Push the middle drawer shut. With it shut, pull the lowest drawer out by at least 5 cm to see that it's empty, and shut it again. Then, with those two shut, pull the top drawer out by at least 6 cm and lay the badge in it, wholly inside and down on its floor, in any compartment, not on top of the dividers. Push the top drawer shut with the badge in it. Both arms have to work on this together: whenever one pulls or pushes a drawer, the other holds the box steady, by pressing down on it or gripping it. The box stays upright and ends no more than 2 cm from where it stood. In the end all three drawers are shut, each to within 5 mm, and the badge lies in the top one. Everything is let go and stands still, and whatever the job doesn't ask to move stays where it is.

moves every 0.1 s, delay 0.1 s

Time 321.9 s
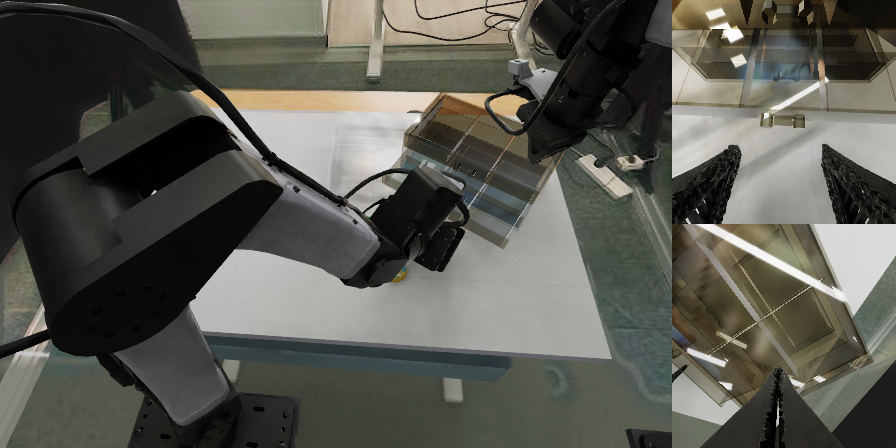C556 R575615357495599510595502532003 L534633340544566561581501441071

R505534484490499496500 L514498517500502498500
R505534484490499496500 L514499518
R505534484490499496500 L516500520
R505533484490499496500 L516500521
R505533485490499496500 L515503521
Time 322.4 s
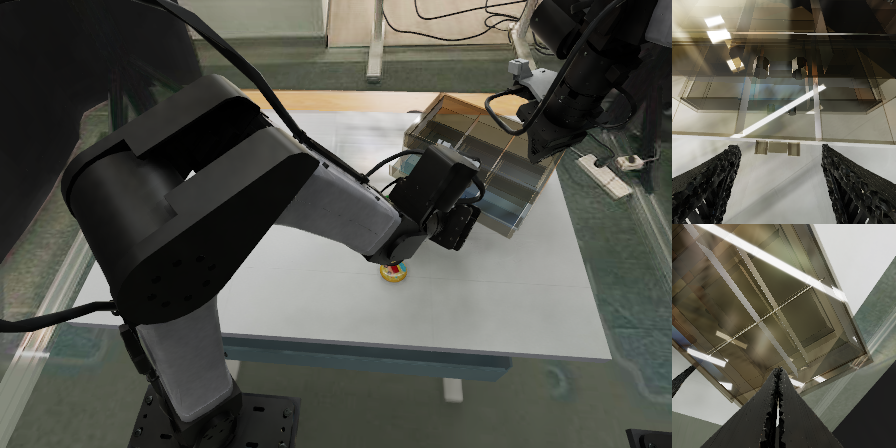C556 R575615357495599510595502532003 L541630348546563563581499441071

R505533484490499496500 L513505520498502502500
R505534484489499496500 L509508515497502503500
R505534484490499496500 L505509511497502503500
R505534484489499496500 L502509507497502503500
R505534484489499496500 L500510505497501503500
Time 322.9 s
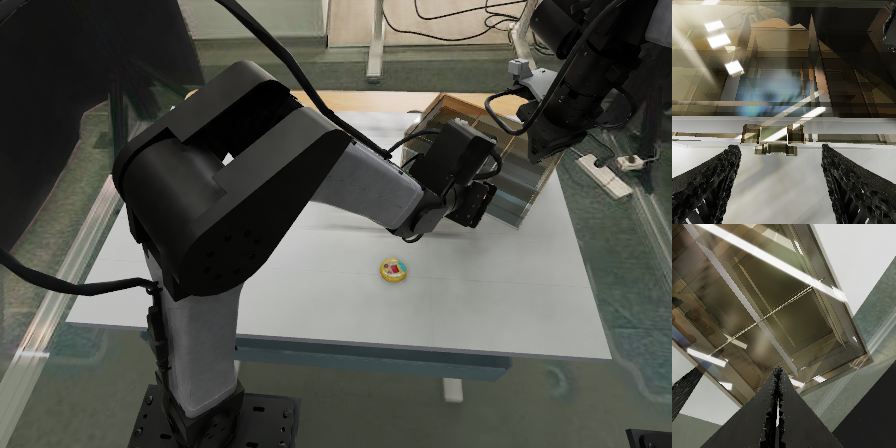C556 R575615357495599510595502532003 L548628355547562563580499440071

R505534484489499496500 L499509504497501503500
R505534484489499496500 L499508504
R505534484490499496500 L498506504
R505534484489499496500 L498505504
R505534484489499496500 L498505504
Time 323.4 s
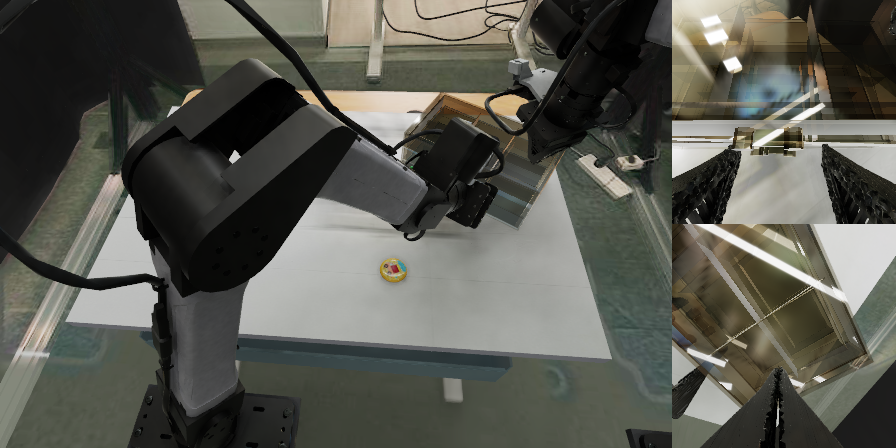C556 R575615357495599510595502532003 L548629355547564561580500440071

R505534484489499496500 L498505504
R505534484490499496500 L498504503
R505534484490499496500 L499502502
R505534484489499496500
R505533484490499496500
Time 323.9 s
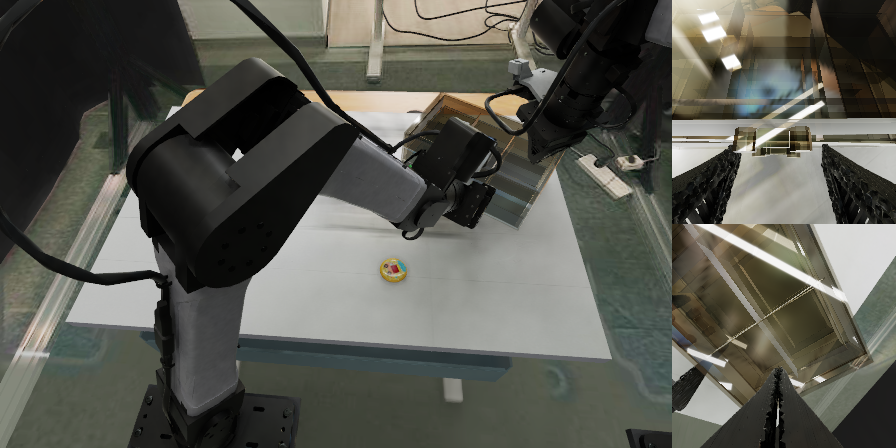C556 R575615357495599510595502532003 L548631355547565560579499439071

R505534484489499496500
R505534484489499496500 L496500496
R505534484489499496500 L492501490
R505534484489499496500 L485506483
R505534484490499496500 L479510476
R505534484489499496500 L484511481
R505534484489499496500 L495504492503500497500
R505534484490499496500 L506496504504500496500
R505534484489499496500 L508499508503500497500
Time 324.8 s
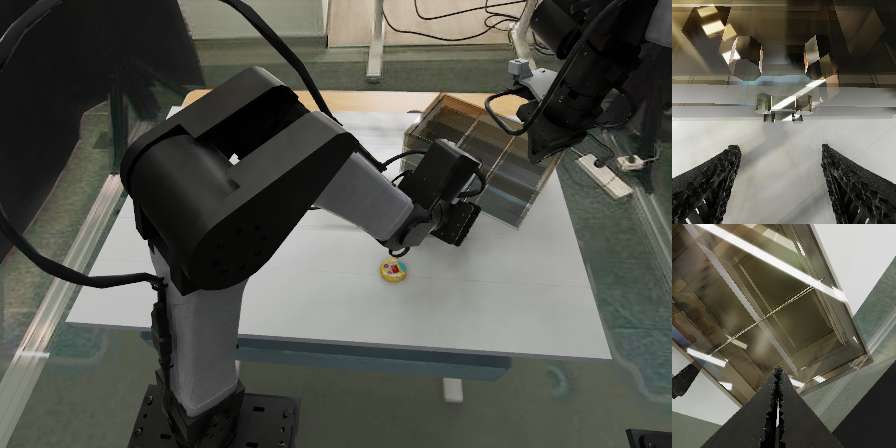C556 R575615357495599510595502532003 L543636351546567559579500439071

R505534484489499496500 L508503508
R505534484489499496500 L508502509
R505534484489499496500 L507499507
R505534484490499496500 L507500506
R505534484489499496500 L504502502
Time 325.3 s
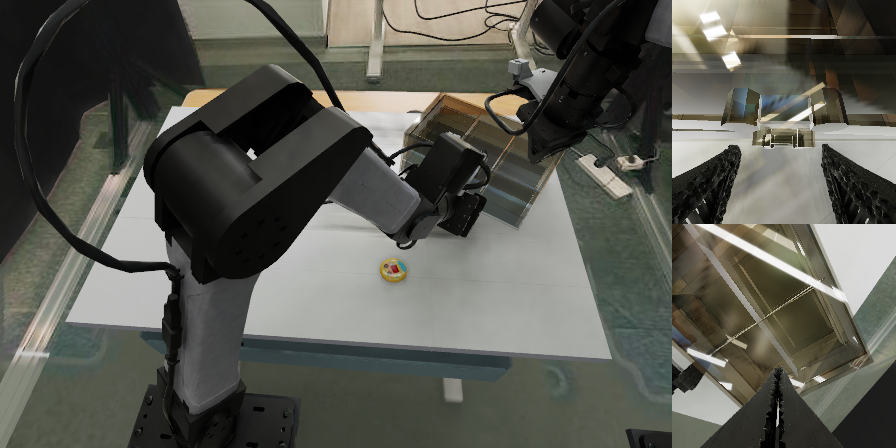C556 R575615357495599510595502532003 L546636356547564561580499440071

R505534484489499496500 L502503499
R505534484489499496500 L499504496
R505534484489499496500 L499503496
R505534484490499496500 L499503496
R505534484489499496500 L499503496
R505534484489499496500 L499503496
R505534484489499496500 L499503496
R505534484489499496500 L499503497
R505534484490499496500 L499503497
R505534484490499496500 L499503497
R505534484490499496500 L499503497
R505533484490499496500 L499503497
R505533484490499496500 L499503497
R505533484490499496500 L499503497
R505534484489499496500 L499502497
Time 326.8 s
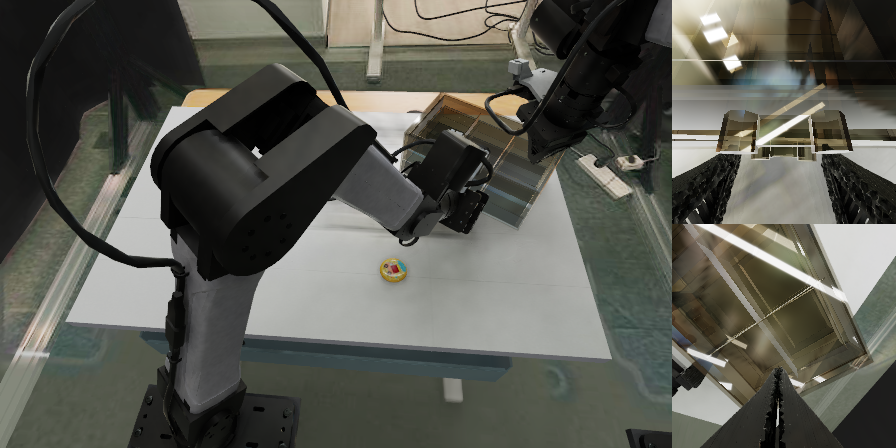C556 R575615357495599510595502532003 L547636357547564561580499440071

R505534484489499496500 L500501498
R505534484489499496500
R505534484489499496500
R505534484489499496500
R505534484489499496500 L500499500500500500460
R505534484489499496500 L500499500500500500460
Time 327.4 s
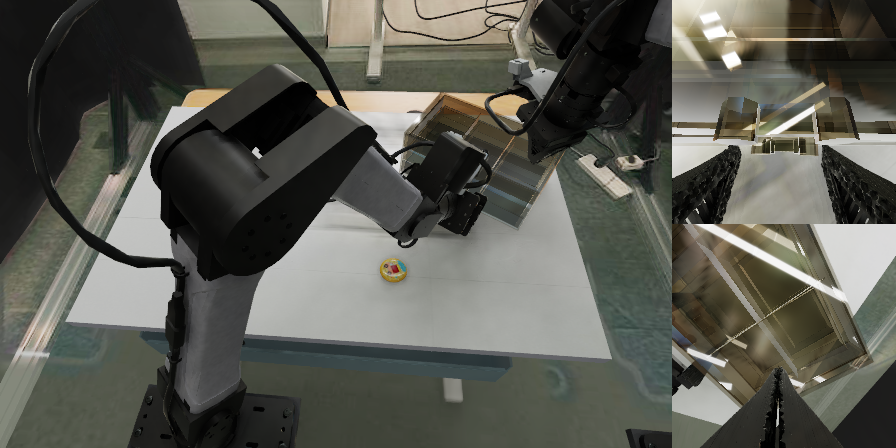C556 R575615357495599510595502532003 L547637356546565561580500440062

R505534484490499496500 L500499501500500500476
R505534484489499496500 L499499501501499500495
R505534484489499496500 L499499501501499500495
R505534484489499496500 L499499501501499500495
R505534484489499496500 L496499499501499500505
R505534484489499496500 L494499495
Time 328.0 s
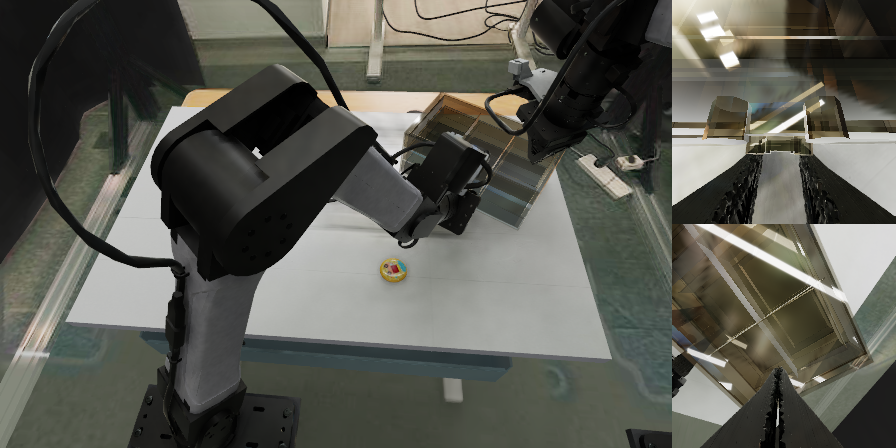C556 R575615357495599510595502532003 L547637356547565560579499439034

R505534484489499496500 L489499488
R505534484490499496500 L483499482
R505534484490499496500 L478499477
R505534484490499496500 L477499475
R505533484490499496500 L479499476
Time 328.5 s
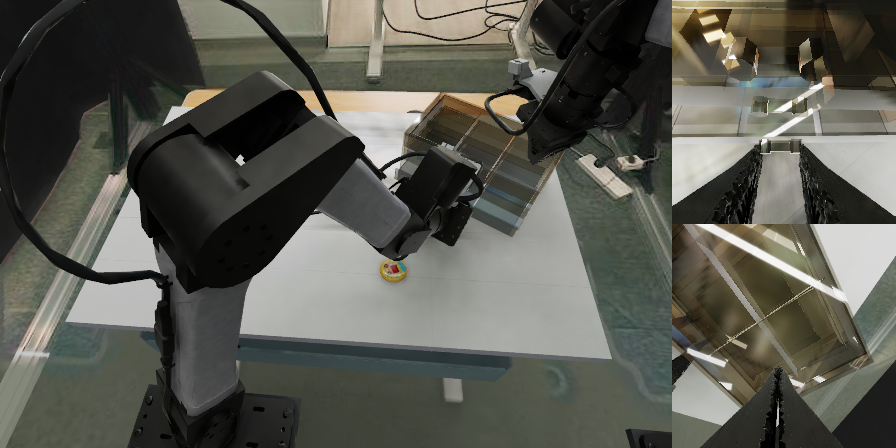C556 R575615357495599510595502532003 L543637350548563561579499439034

R505533484490499496500 L480499478
R505534484489499496500 L484498484
R505534484489499496500 L487498488
R505534484489499496500 L491498493
R505534484489499496500 L493498496
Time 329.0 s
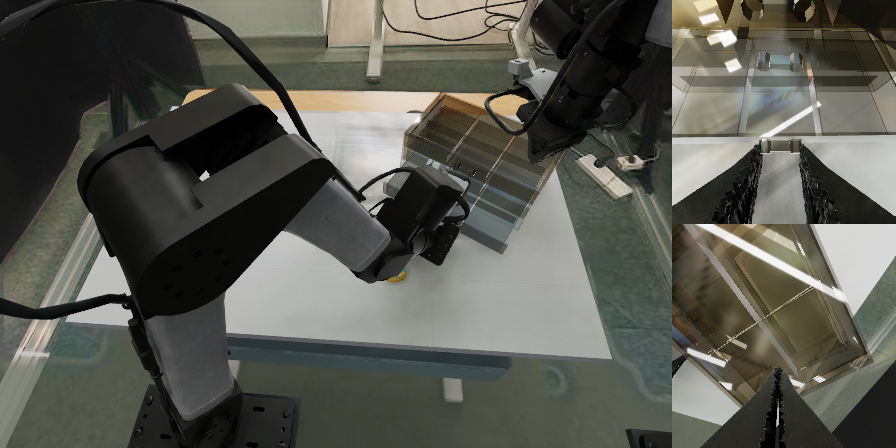C556 R575615357495599510595502532003 L538637343548564560579499439034

R505534484489499496500 L495498498
R505534484489499496500 L495498499
R505534484489499496500 L495498499
R505534484489499496500 L496498499
R505534484489499496500 L497498499
R505534484490499496500 L498498500
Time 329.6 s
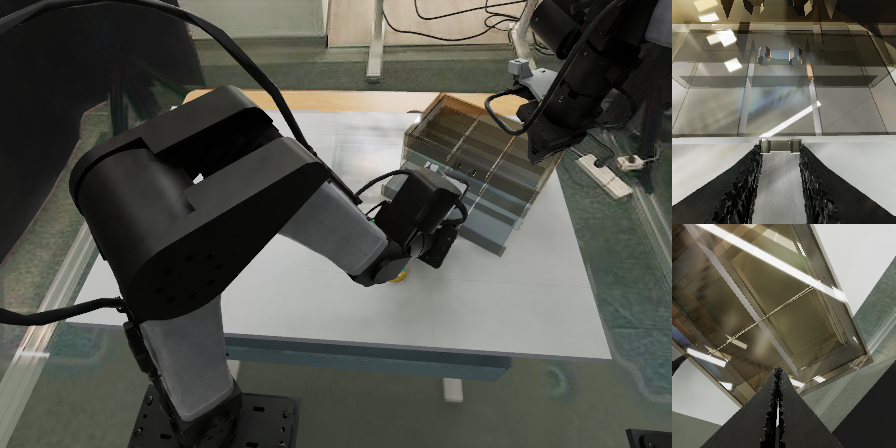C556 R575615357495599510595502532003 L537637342548564560579499439034

R505534484490499496500 L498498501
R505534484489499496500 L499498502
R505533484490499496500 L499498502
R505534484489499496500 L500498502
R505534484489499496500 L500498502
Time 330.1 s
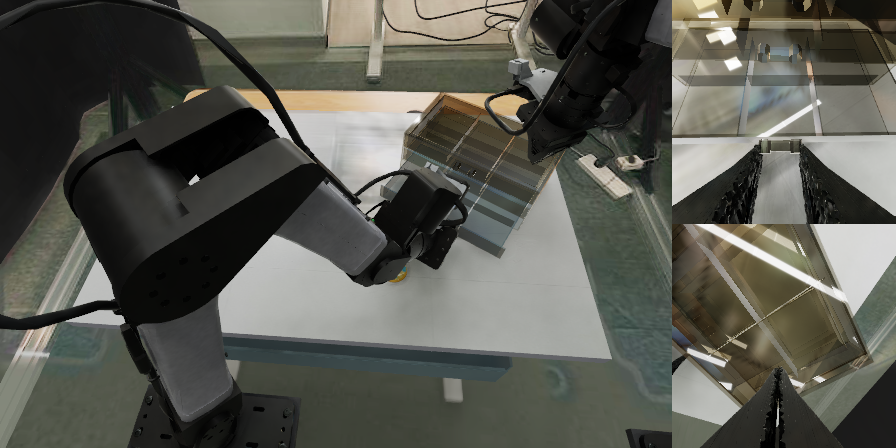C556 R575615357495599510595502532003 L536637342547565560579499439034

R505534484489499496500 L500498502
R505534484489499496500 L500498502
R505534484489499496500 L500498502
R505534484489499496500 L500498502
R505534484489499496500 L500498502
R505534484489499496500 L500498502
R505534484489499496500 L501498502
R505534484489499496500 L501498502
R505534484489499496500 L500498502
R505534484489499496500 L500498502
R505534484489499496500 L501498502
R505534484489499496500 L501499502
R505534484490499496500 L503499504
R506534484490499496500 L505499507
R506534484489499496500 L510498514
R505533484490499496500 L514498520
R505534484489499496500 L520498527
R505534484489499496500 L523499531
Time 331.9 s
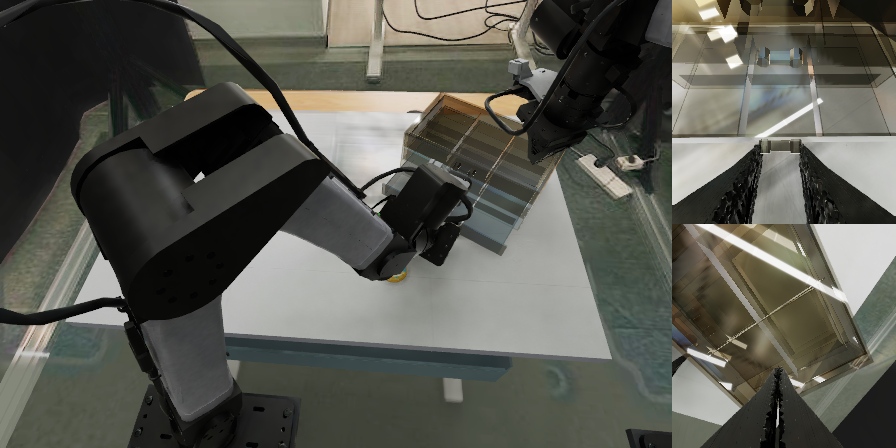C556 R575615357495599510595502532003 L538637344545566560579500439034

R505534484489499496500 L523499531
R505534484489499496500 L522499529501501497500
R505534484489499496500 L518499524501501497500
R505534484489499496500 L515499520501501497500
R505534484489499496500 L513500517501502497500
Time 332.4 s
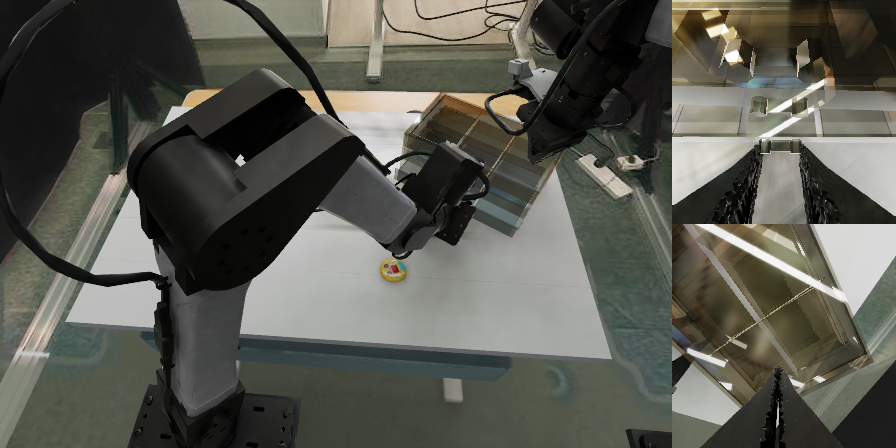C556 R575615357495599510595502532003 L544637352544566560580501440034

R505534484490499496500 L512500516501502497500
R505534484489499496500 L511500514501502497500
R505534484489499496500 L509500511501502497500
R505534484489499496500 L508500510501502497500
R505534484489499496500 L508500510501502497500
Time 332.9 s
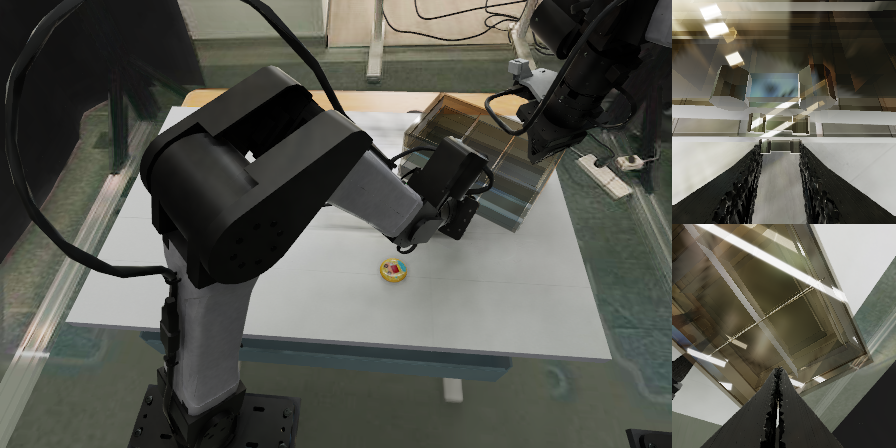C556 R575615357495599510595502532003 L545637353544566560580501440034

R505534484490499496500 L508500510501502497500
R505534484489499496500 L508500510501502497500
R505534484489499496500 L506500508501502497500
R505534484489499496500 L504500504500502497500
R505534484489499496500 L503500503
R505534484489499496500 L502500502
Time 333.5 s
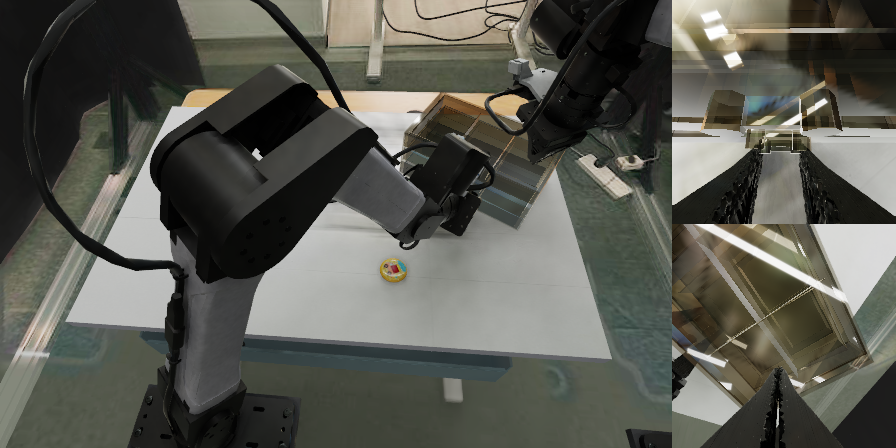C556 R574615357494599510595502532003 L547637356546565561580501439034

R506534484489499496500 L502500501
R506534484489499496500
R506534484489499496500
R506534484489499496500
R506534484489499496500
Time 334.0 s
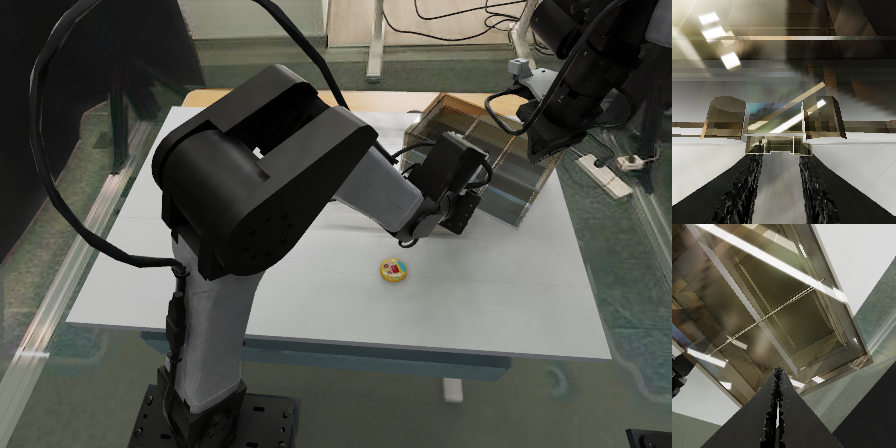C556 R574615357494599511595502532003 L547637356547565560579500439034

R506534484489499496500 L501500499500500500537
R506534484489499496500 L501500499500500500537
R506534484489499496500 L501501496499500500522
R506534484489499496500 L503503493
R506534484489499496500 L503503493
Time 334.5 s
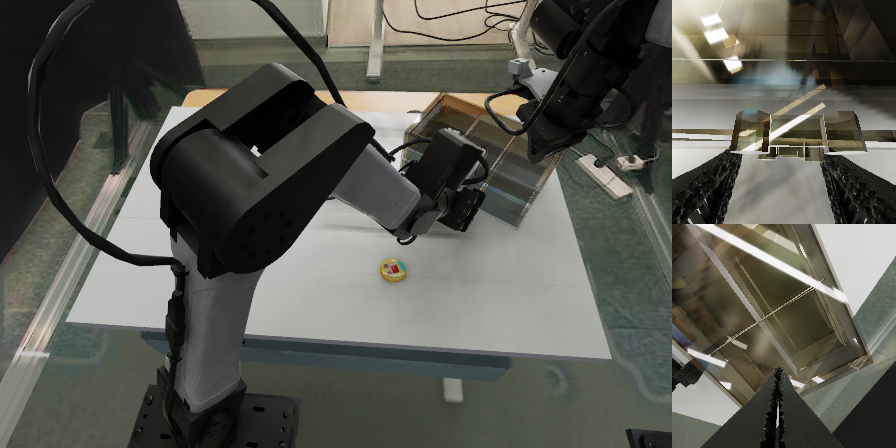C556 R574615357494599511595502532003 L546636358547564561580499440069

R506534484489499496500 L503503493
R506534484489499496500 L498502490
R506534484489499496500 L494501486
R506534484489499496500 L488492479
R506534484489499496500 L482483473
R506534484489499496500 L485466477
R506534484489499496500 L488458483
R506534484489499496500 L491467491498499503500
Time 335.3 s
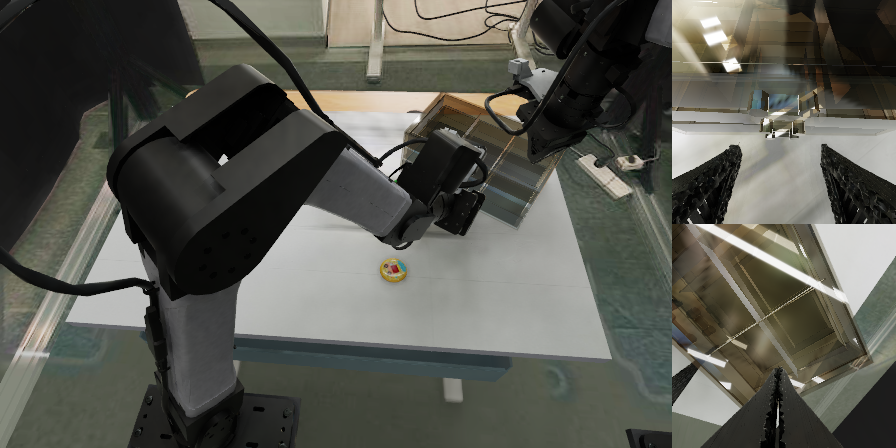C556 R574615357494599511595502532003 L545629353549561562580498440070

R506534484489499496500 L494478496497499506500
R506534484489499496500 L499488501496499506500
R506534484489499496500 L500493503497500506500
R506534484489499496500 L499501502497500505500
R506534484489499496500 L498507502496500506500
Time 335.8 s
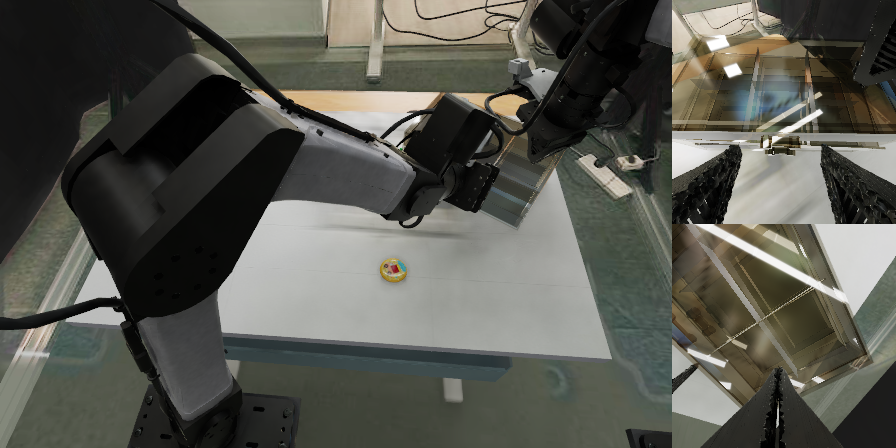C556 R574615357494599511595502532003 L547618355549560563580497440070

R506534484489499496500 L498512502496500506500
R506534484489499496500 L499514502496500507500
R506534484489499496500 L498513500496500506500
R506534484489499496500 L497509500497500505500
R506534484489499496500 L496506500498500503500
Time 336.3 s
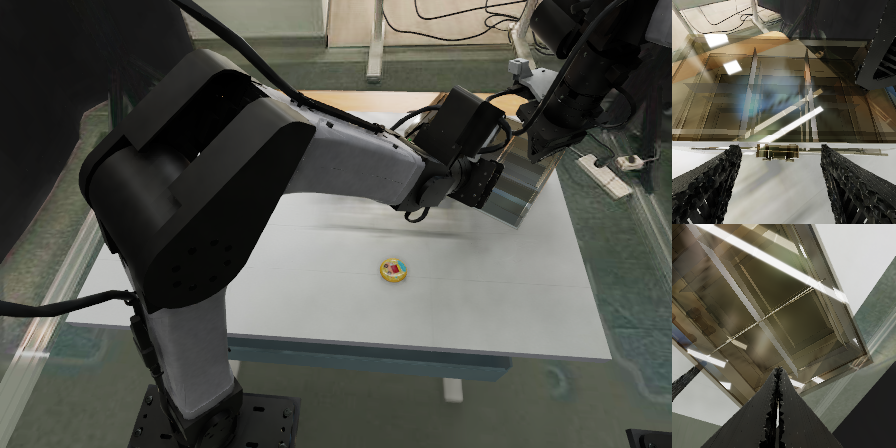C556 R575615357495599511595502532003 L548619356548562562580498440070

R506534484489499496500 L497506500499500503500
R506534484489499496500 L497506500499500503500
R506534483489499496500 L497506500499500503500
R506534484489499496500 L497505500499500503500
R506534483489499496500 L497504500
R506534483489499496500 L497503500
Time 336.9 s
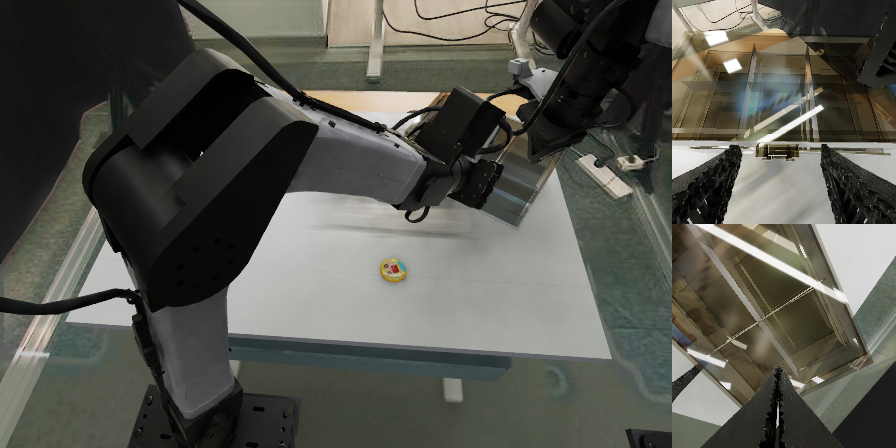C556 R575615357495599511595502532003 L548620356547563561580498440070

R506534484489499496500 L497503500
R506534484489499496500 L497503500
R506534484489499496500 L497502500
R506534484489499496500 L498502499
R506534484489499496500 L498502499
R506534484489499496500
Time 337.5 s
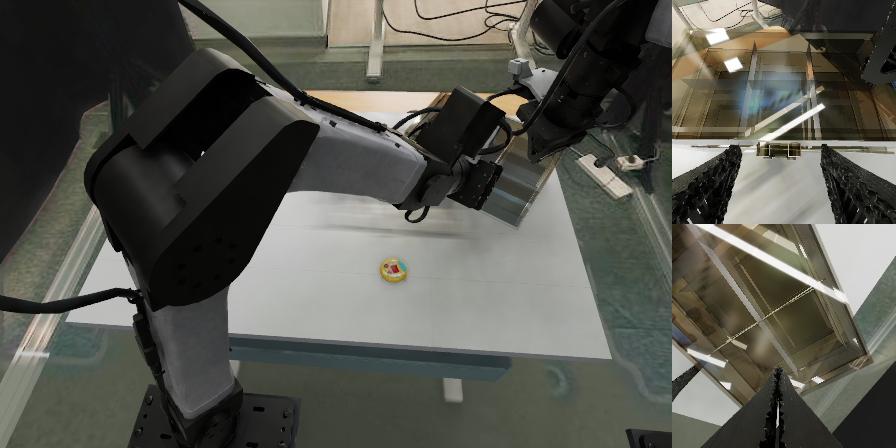C556 R575615357495599511595502532003 L548620356546564561580499440070

R506534484489499496500
R506534484489499496500
R506534484489499496500 L499501500499500500460
R506534484489499496500 L499501500499500500460
R506534483489499496500 L499500500500500500477
R506534484489499496500 L500500499500500500495
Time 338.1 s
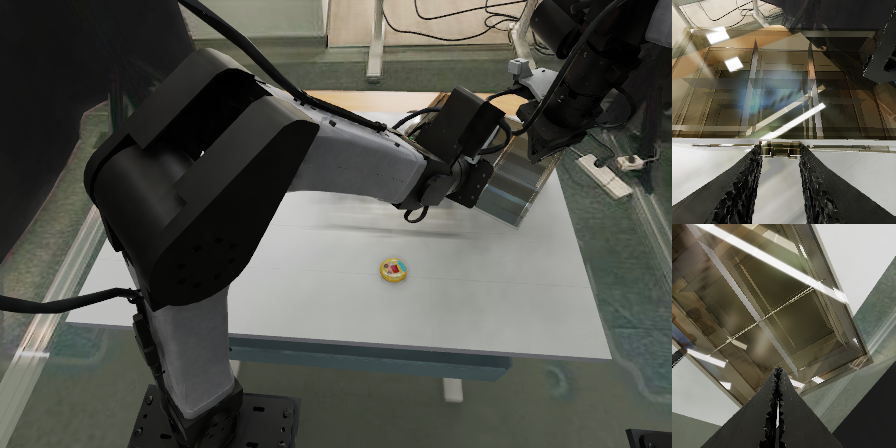C556 R575615357495599511595502532003 L547620356546564561580500440034

R506534484489499496500 L500500499500500500495
R506534484489499496500 L500500499500500500495
R506534483489499496500 L498500497500500500505
R506534484489499496500 L496500494
R506534484489499496500 L491500487
R506534484489499496500 L486500480
R506534484489499496500 L480500474
R506534483489499496500 L478500471
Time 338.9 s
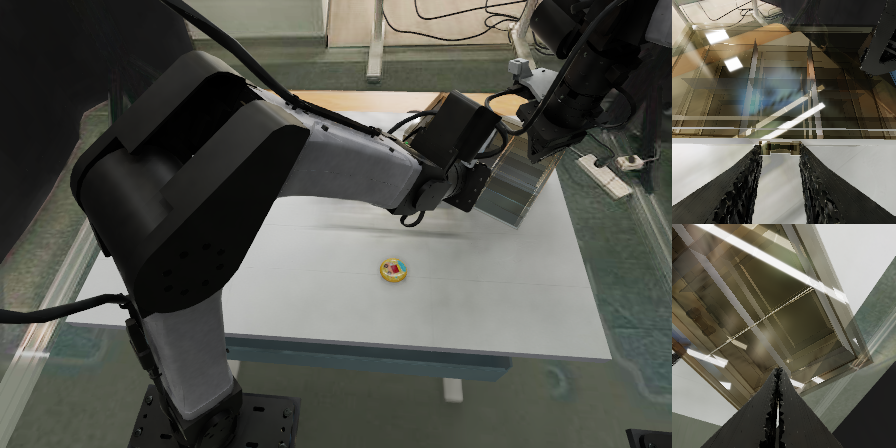C556 R575615357495599511595502532003 L545620353546564561580499440034

R506534484489499496500 L478500471
R506534484489499496500 L478500471
R506534484489499496500 L480499473
R506534484489499496500 L482499475
R506534484489499496500 L486499481
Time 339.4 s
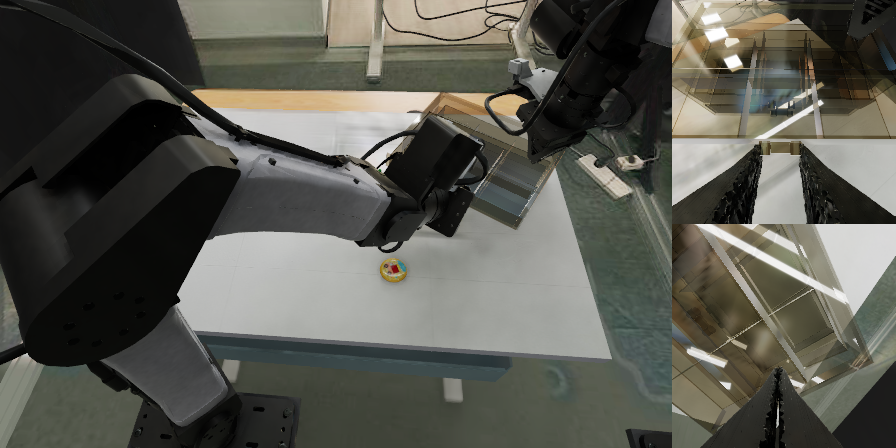C556 R575615357495599511595502532003 L538620344546565560580499439034

R506534484489499496500 L488499485
R506534484489499496500 L491499490
R506534484489499496500 L493499493
R506534484489499496500 L495498494
R506534484489499496500 L496498494
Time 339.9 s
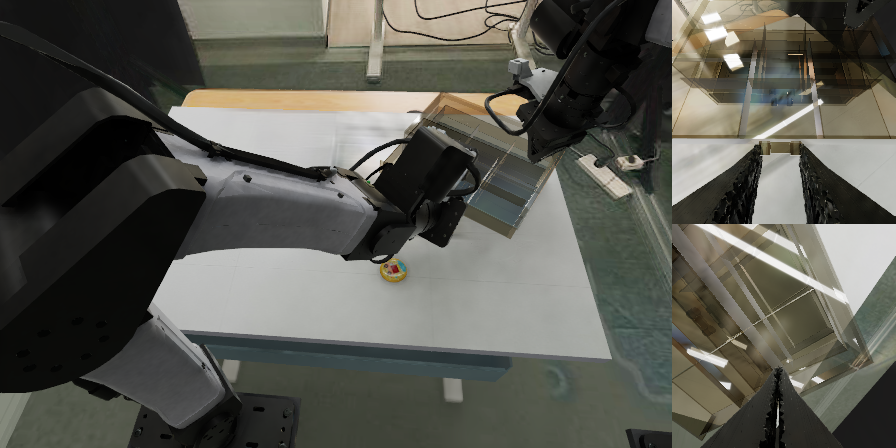C556 R575615357495599511595502532003 L535620341546565560580499439034

R506534484489499496500 L496499494
R506534483489499496500 L495499495
R506534484489499496500 L496499497
R506534484489499496500 L497498499
R506534484489499496500 L499499500
R506534484489499496500 L499498501
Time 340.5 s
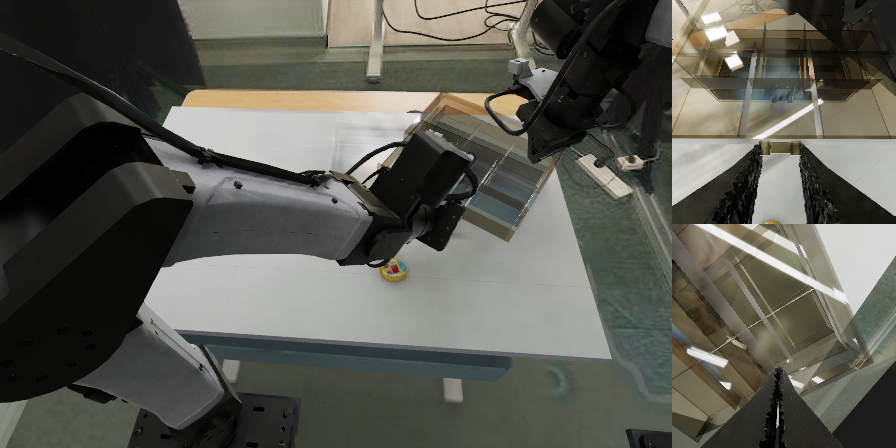C556 R575615357495599511595502532003 L534620339546565560580499439034

R506534483489499496500 L499498501
R506534484489499496500 L499499501
R506534484489499496500 L499499501
R506534484489499496500 L499499502
R506534483489499496500 L500498502
R506534484489499496500 L500499502
R506534484489499496500 L500499502
R506534484489499496500 L500499502
R506534484489499496500 L500499502
R506534484489499496500 L500499502
R506534484489499496500 L500499502
R506534483489499496500 L500499502
R506534484489499496500 L500499501
R506534484489499496500
R506534484489499496500 L497499496500500500537
R506534483489499496500 L493499492500500500537
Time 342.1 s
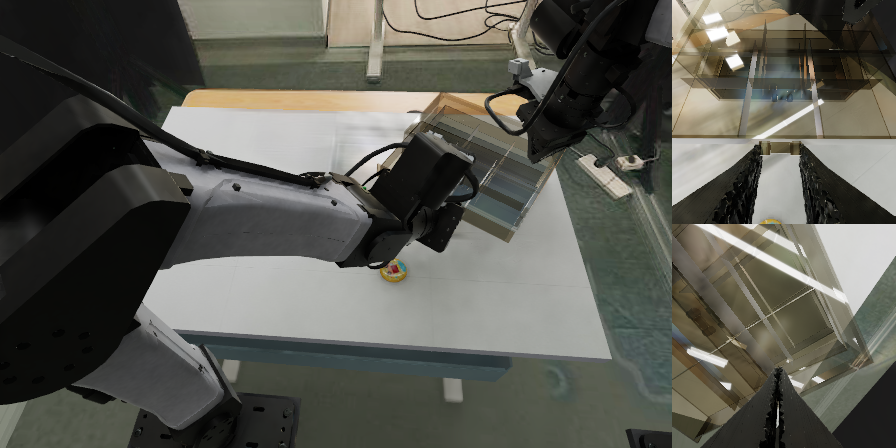C556 R574615357495599511595502532003 L534620339545565562580500441041

R506534484489499496500 L486500478496502500522
R506534483489499496500 L483502467493504501500
R506534484489499496500 L482506462482505508500
R506534484489499496500 L482512460472506515500
R506534484489499496500 L482518461464506521500
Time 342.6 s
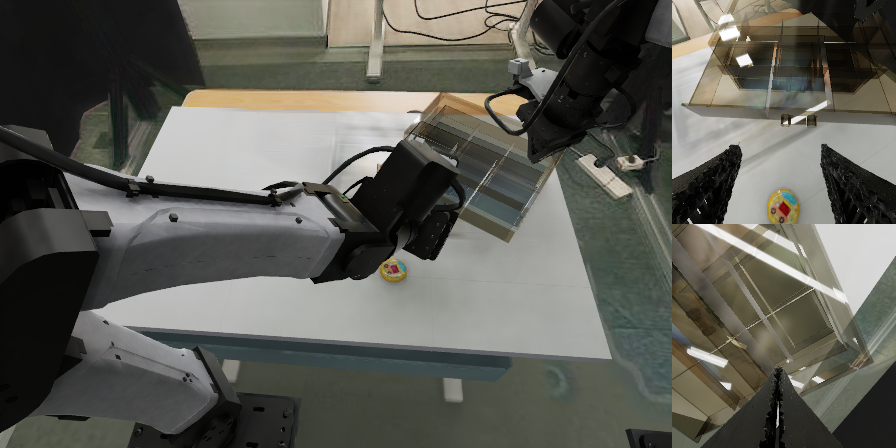C556 R574615357495599511595502532003 L526618335539567563583504445070

R506534484489499496500 L483518459460506522500
R506534483489499496500 L480527457460505521500
R506534484489499496500 L473536454461504521500
R506534484489499496500 L476534458468504515500
R506534483489499496500 L485527465476503508500
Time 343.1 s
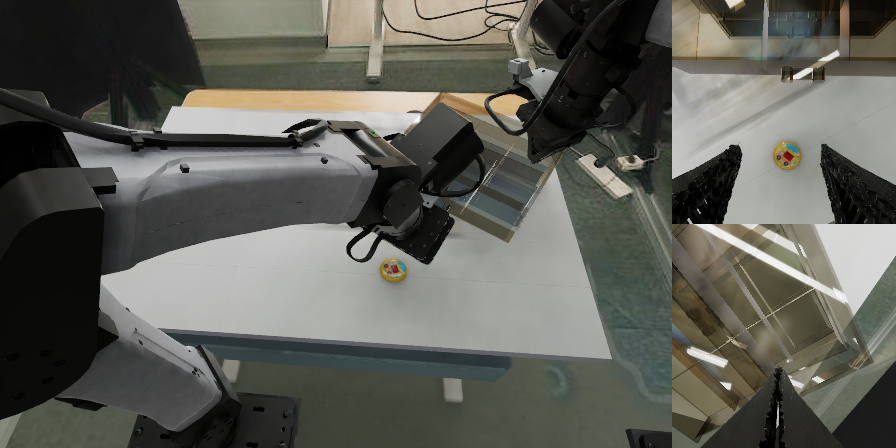C556 R574615357495599511595502532003 L519623327518591537581507442070

R506534484489499496500 L494517474482503502500
R506534484489499496500 L499512479485502500500
R506534484489499496500 L499512480486502499500
R506534484489499496500 L500511481487502499500
R506534484489499496500 L500511481487502499500
R506534484489499496500 L499511481487502500500
R506534484489499496500 L500510483488502500500
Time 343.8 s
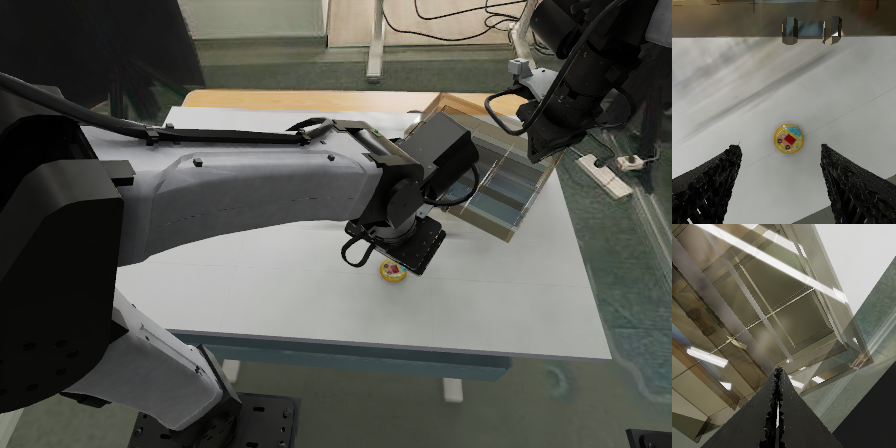C556 R574615357495599511595502532003 L518624325516593532581506442070

R506534483489499496500 L501508486490502499500
R506534483489499496500 L503504490493502498500
R506534484489499496500 L504501493495502498500
R506534484489499496500 L503500496497501498500
R506534484489499496500 L502499499
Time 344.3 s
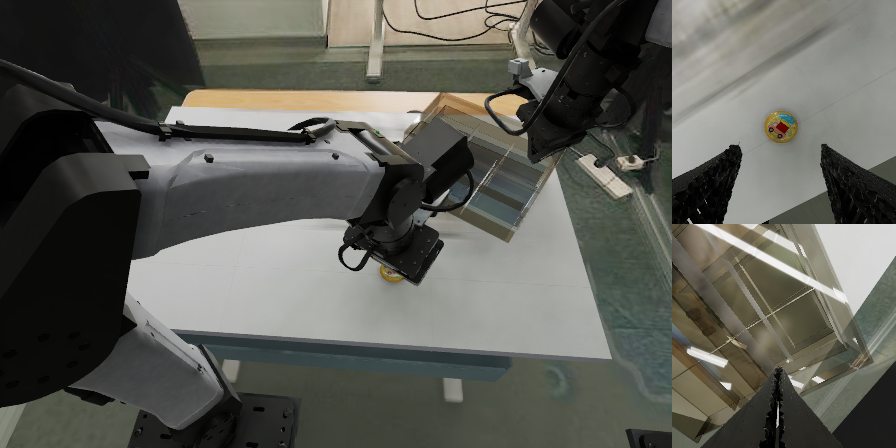C556 R574615357495599511595502532003 L517627321516596523580501441070

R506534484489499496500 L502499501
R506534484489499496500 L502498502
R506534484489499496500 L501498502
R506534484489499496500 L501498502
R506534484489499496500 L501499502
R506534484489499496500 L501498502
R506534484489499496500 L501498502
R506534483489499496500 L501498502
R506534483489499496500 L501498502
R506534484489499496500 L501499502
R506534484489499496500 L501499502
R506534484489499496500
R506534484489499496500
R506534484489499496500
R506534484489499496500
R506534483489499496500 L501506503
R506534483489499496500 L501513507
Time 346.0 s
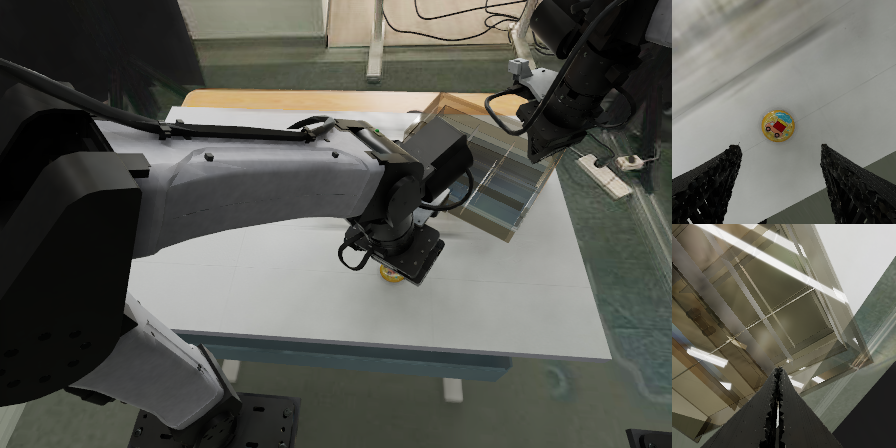C556 R574615357495599511595502532003 L518627321517596522580499441070

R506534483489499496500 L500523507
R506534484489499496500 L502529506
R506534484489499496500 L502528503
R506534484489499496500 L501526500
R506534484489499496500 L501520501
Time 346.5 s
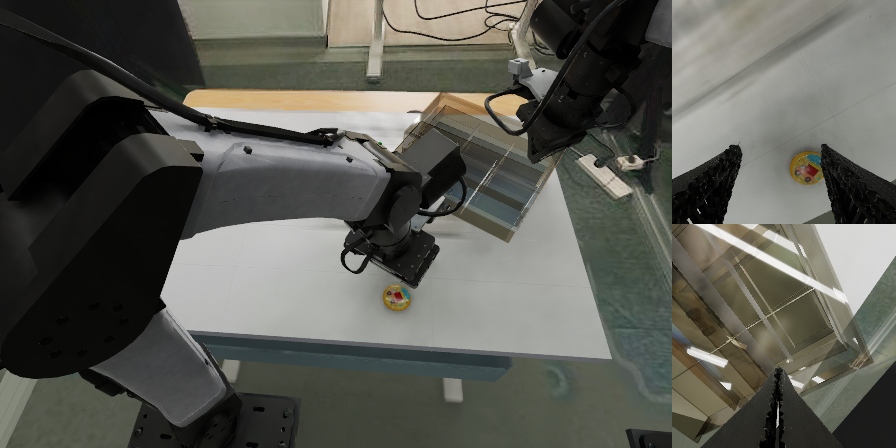C556 R574615357495599511595502532003 L517634323515597521581500441070

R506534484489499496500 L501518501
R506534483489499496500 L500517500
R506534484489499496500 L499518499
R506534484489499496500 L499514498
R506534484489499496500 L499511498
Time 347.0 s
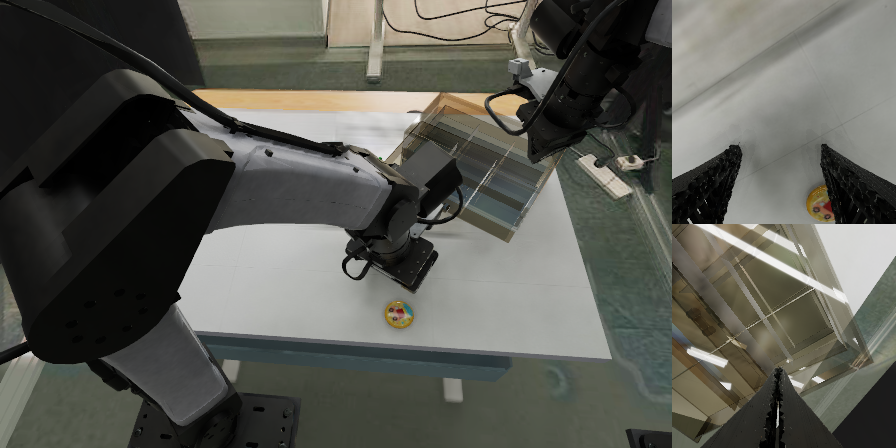C556 R574615357495599511595502532003 L518638323516596522581499441070

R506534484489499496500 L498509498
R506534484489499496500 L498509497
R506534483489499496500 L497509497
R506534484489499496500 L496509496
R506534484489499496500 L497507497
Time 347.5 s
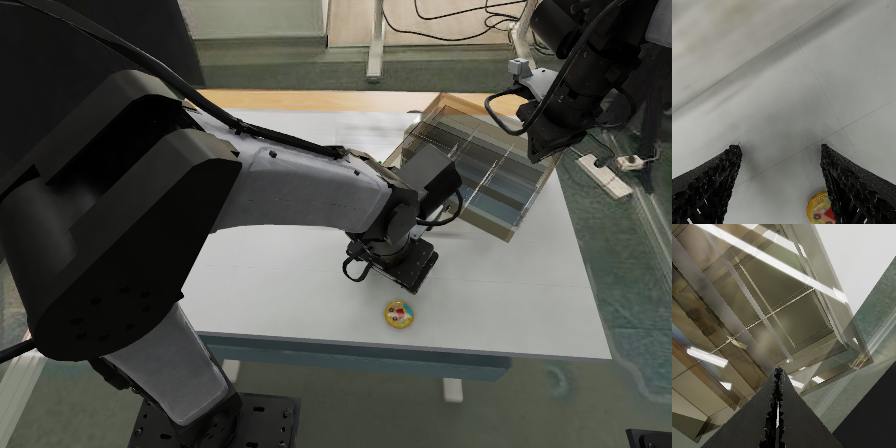C556 R574615357495599511595502532003 L518639323517596522581499441070

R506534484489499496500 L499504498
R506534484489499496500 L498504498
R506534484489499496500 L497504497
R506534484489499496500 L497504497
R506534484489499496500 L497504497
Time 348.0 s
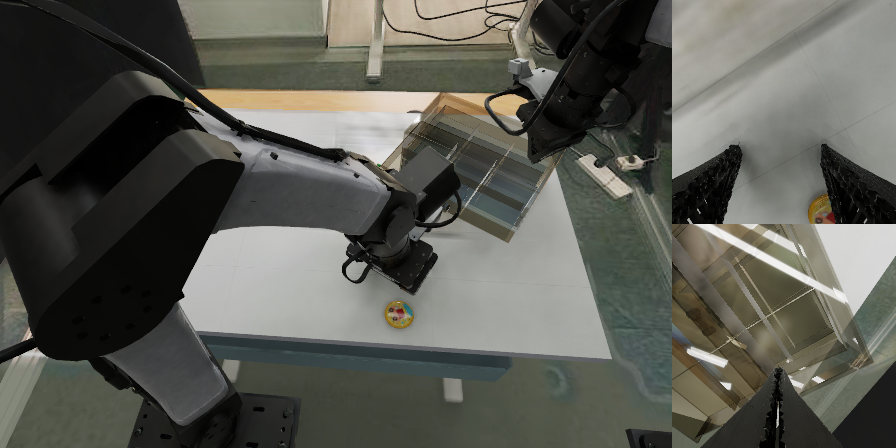C556 R574615357495599511595502532003 L518640324518596523580499441070

R506534484489499496500 L497500493
R506534484489499496500 L497496490498500502500
R506534484489499496500 L496488477495500504500
R506534484489499496500 L495479466493501507500
R506534484489499496500 L495472456491500508500
R506534484489499496500 L496465454490499508500
R506534483489499496500 L496465460491497506500
R506534484489499496500 L494469464492497506500
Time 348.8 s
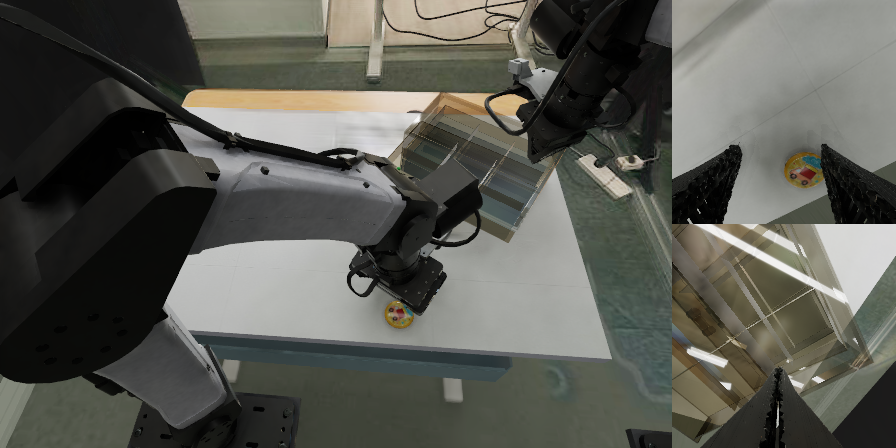C556 R574615357495599511595502532003 L519635313512598516579500438070

R506534484489499496500 L492476470493497505500
R506534484489499496500 L493478476495497504500
R506534484489499496500 L495481484497497502500
R506534483489499496500 L497482489
R506534484489499496500 L499483493
